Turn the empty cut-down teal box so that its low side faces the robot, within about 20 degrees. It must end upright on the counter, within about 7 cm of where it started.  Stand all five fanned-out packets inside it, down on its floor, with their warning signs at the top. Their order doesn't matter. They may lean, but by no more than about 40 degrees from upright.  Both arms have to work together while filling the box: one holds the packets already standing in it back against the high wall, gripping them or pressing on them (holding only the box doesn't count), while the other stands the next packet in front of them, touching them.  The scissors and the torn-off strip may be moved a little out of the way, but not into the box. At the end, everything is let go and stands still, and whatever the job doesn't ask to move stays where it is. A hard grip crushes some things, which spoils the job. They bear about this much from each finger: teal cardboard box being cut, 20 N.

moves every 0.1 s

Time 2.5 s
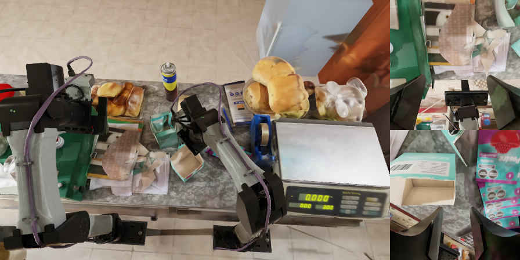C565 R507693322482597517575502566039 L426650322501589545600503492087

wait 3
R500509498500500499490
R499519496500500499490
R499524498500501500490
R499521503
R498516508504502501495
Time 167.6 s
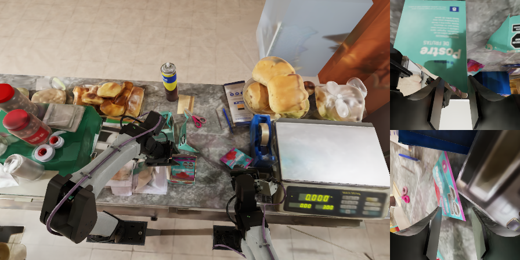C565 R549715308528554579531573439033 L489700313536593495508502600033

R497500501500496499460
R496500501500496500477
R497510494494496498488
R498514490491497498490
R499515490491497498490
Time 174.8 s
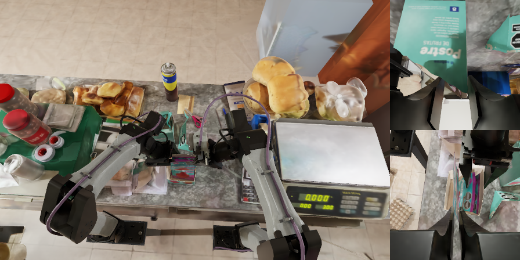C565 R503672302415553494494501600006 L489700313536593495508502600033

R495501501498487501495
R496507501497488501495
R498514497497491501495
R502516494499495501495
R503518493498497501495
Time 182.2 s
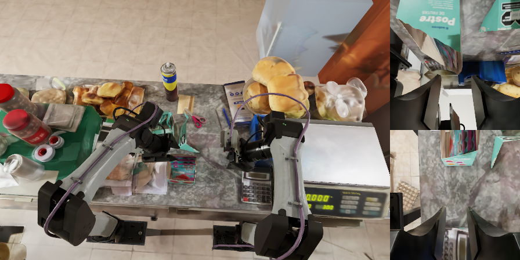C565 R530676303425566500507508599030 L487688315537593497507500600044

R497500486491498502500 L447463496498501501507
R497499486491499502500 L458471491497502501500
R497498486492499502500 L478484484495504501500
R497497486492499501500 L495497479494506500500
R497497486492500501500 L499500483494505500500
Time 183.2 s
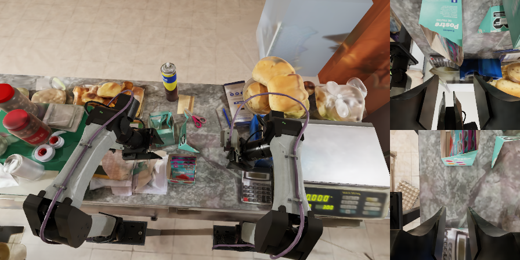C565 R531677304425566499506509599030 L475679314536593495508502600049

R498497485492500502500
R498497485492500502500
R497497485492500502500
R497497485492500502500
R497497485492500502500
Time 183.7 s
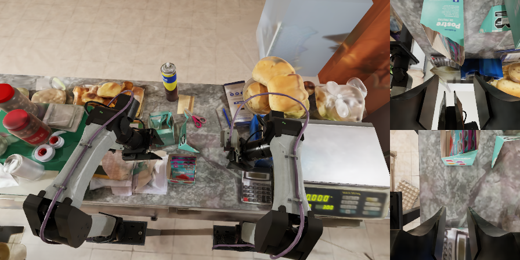C565 R531677304425566499506509599030 L475679313537593495509502600049

R497497485492500502500
R497497485492500502500
R497497485492500502500
R497497485492500502500
R497497485492500502500
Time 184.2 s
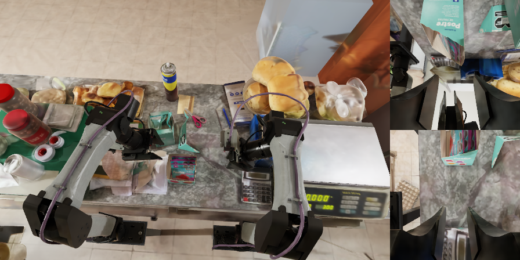C565 R531677304425566499506509599030 L475679313537593495509502600049

R497497485492500502500
R497497485492500502500
R497497485492500502500
R497497485492500502500
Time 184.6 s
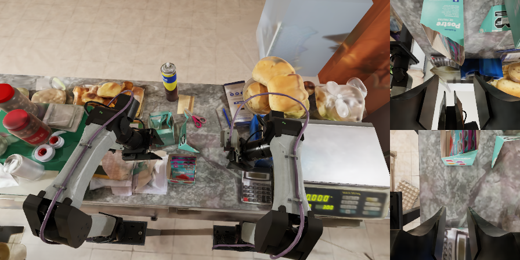C565 R531677304425566499506509599030 L475679313537593495509502600049

R497497485492499502500
R496497485492499502500
R497497485492500502500
R497497485492500502500
R497497485492500502500
R496497485492499502500
R497497485492500502500
R497497485492500502500
R497497485492500502500
R497497485492500502500
R497497485492500502500
R497497485492500502500
done
